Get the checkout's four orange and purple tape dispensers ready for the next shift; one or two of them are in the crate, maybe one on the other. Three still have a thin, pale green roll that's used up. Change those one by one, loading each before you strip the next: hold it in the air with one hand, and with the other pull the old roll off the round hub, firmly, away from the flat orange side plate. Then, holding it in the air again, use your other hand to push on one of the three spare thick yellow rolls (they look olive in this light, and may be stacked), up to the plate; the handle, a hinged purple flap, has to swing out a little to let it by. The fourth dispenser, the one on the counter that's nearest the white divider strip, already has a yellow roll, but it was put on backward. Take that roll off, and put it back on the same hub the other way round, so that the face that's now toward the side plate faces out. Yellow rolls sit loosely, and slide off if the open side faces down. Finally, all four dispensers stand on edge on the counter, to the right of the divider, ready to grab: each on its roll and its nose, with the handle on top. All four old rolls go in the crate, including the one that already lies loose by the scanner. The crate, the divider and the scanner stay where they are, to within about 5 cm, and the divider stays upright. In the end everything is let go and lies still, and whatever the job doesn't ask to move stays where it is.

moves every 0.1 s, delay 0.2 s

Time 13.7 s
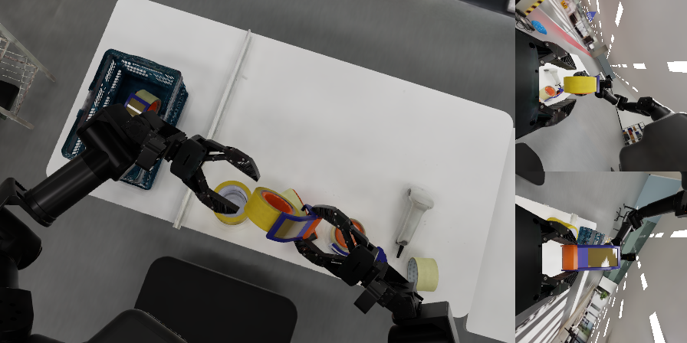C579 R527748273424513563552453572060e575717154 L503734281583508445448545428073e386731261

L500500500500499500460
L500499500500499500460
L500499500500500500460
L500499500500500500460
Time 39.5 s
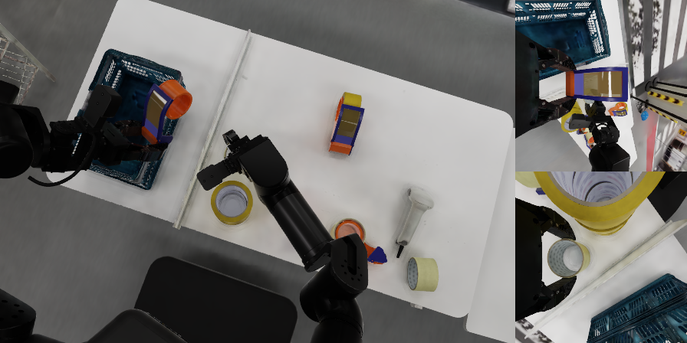C579 R492819322487597520449476582088e537726237 L448765320555578528569476431060e350698255

R501500499500500500508
hold
hold
hold
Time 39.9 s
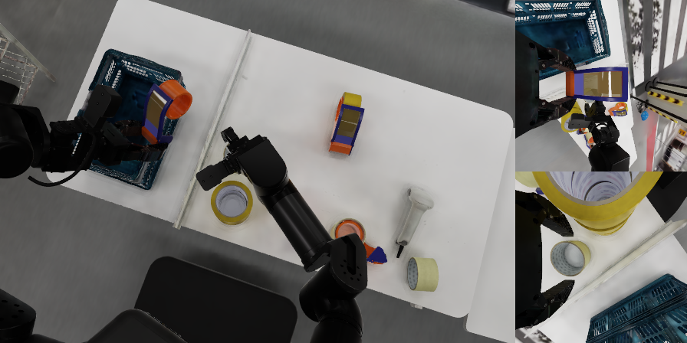C579 R492819322487597520449476582100e538726237 L448765320555578528569476431060e350698255

hold
R501487500
R500472500
R500457502500498499490
R502450502500496498490
R506452503500494496471
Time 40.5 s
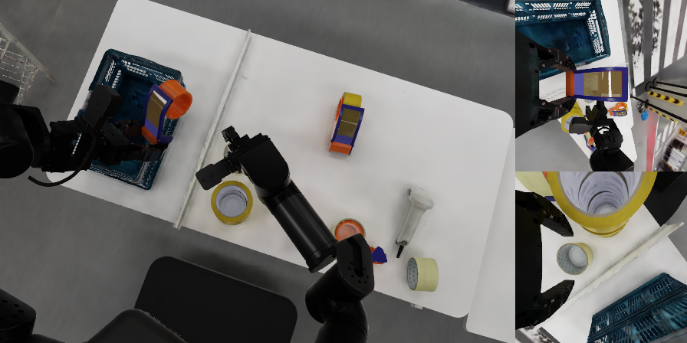C579 R493810320488598518448479582099e541724237 L448765320555578528569476431060e350698255

R509457502498492494475
R505454494496487492464
R501448487495484491475
R486456474494482494475
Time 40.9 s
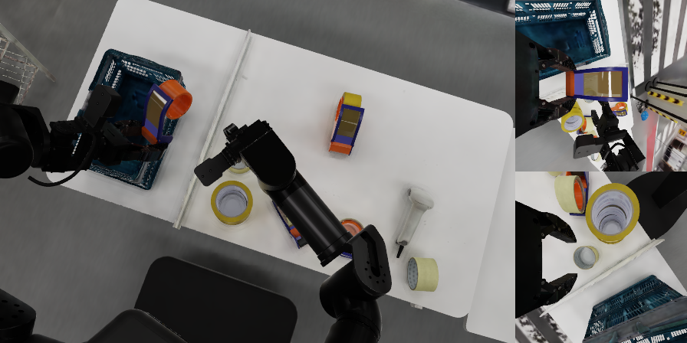C579 R496792319495599512437488576067e546718240 L448765320555578528569476431060e350698255

R474467464493482497485e505482509
R474480466494485498491e504485508
R482485475496489498500
R491492487498495499500
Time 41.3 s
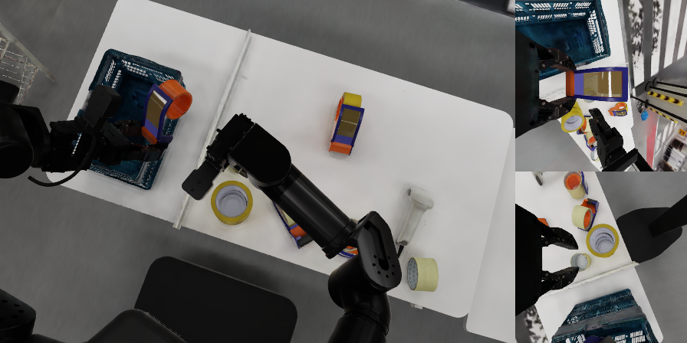C579 R488778305500600501419499559043e548712243 L448765320555578528569476431060e350698255

R495496496
hold
hold
hold
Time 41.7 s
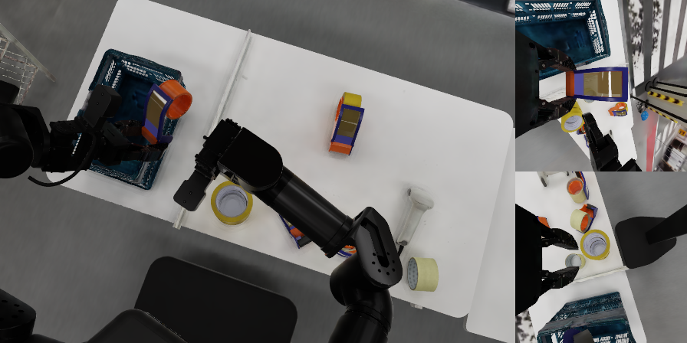C579 R486776303500600500417500556042e549711244 L448765320555578528569476431060e350698255

hold
R494504492
R489508483
R485518474
R485524473e502504497
R490530482e501500500
